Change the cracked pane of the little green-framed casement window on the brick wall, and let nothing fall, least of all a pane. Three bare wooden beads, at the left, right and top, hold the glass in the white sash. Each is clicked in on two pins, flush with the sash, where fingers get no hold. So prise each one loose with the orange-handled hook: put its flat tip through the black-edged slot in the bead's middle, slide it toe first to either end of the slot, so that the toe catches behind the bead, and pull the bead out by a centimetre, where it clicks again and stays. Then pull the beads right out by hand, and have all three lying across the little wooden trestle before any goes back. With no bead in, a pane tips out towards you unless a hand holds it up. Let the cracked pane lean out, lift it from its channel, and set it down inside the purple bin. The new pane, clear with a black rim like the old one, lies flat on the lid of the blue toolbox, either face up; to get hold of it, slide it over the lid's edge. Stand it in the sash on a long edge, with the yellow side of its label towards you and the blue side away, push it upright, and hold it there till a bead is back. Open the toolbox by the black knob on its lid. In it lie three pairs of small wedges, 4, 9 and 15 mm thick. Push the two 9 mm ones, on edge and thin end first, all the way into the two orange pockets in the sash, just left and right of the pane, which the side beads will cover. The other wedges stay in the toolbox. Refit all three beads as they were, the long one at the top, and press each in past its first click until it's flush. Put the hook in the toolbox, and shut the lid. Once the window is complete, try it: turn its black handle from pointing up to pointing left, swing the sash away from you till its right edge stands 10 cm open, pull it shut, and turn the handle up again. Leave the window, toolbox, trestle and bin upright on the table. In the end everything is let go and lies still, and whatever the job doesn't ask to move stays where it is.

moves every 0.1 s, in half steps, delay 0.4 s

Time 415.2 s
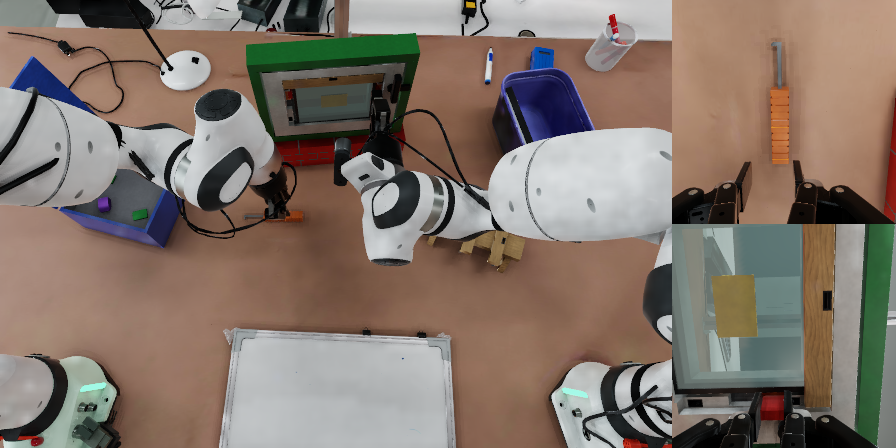C568 R519673391497501600501400501022e585582278 L471713346517598500500500600038e398574282

R496508518
R496508518
R496508512
R496508507
R499510502
R499510497
R499510497
R499510497
R499510497
R499508497
R499504497
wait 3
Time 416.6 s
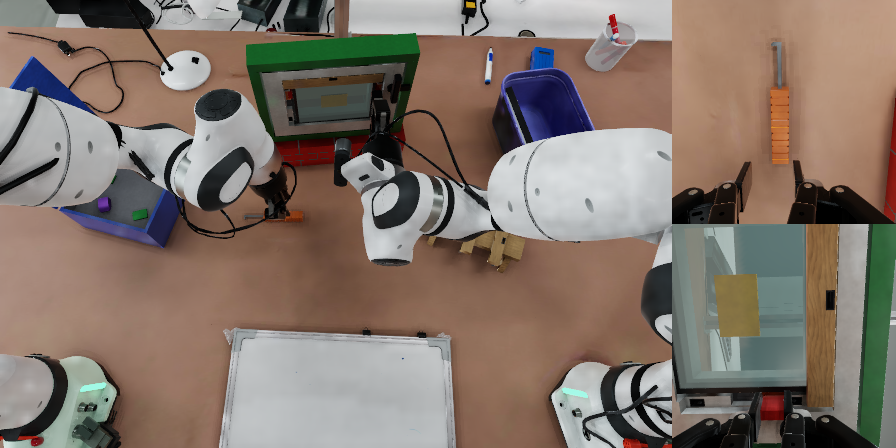C568 R519674391497501600500400501022e585582278 L471713346517598500500500600038e398574282

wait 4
R496500503
R496498507
R497498514
R497500519
R500502518
R500504513
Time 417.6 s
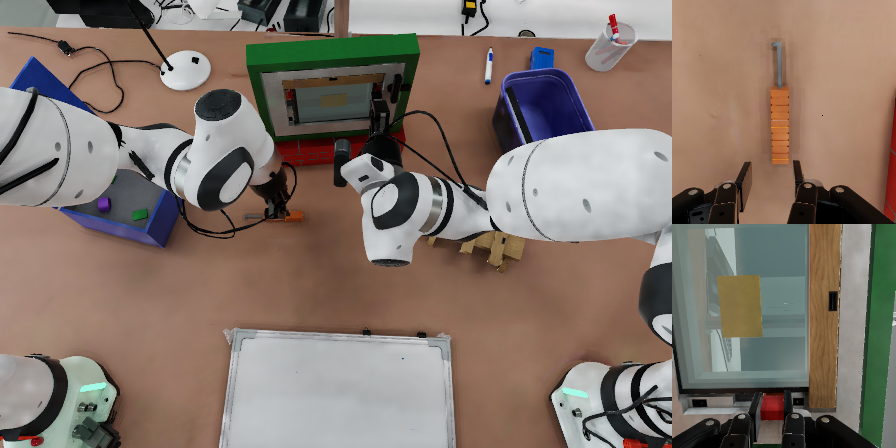C568 R519674391497501600501400501022e584583278 L471713346517598500500500600038e398574282

R501504512
R500502509
R500502509
R498502508
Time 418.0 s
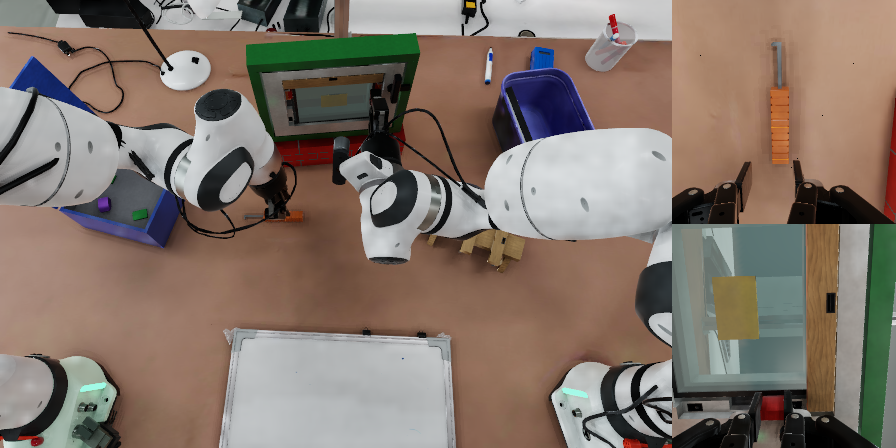C568 R519674392497500600501400500022e584583278 L471713346517598500500500600038e398574282

R499502506
R499502506
R498502504
R498502504
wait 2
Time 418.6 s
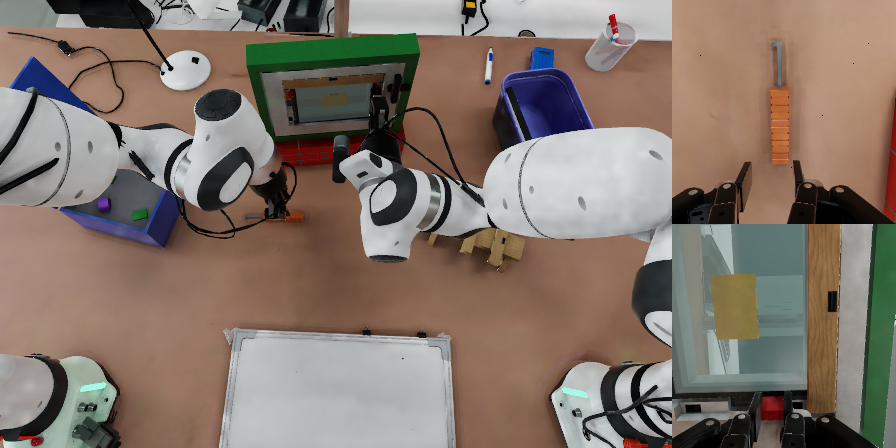C568 R519674393497500600501400500022e584584279 L471713346517598500500500600038e398574282

hold
hold
R496500503
R497500510
